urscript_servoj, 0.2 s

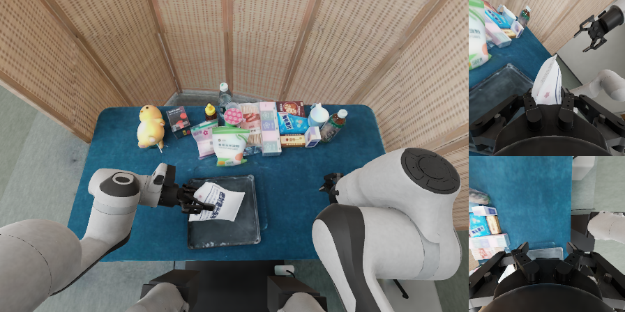R joints 1 -41 1 -153 1 112 46, 332 -237 314, 1 0 -100, -100 -1 -1, 85. L joints -3 -8 13 -156 -66 106 53, 343 101 209, -4 -91 -41, -67 -28 69, 53. Camera 227 12 890, 39 2 -92, 6 -100 1
servoj([0.0161, -0.7196, 0.0156, -2.6683, 0.0104, 1.9620, 0.8037]) # right
rq_move(0) # right
servoj([-0.0560, -0.1395, 0.2288, -2.7266, -1.1445, 1.8452, 0.9299]) # left
rq_move(96) # left

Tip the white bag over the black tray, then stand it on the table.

servoj([-0.0570, -0.0066, 0.2434, -2.6818, -1.1965, 1.7542, 1.0020]) # left
rq_move(216) # left
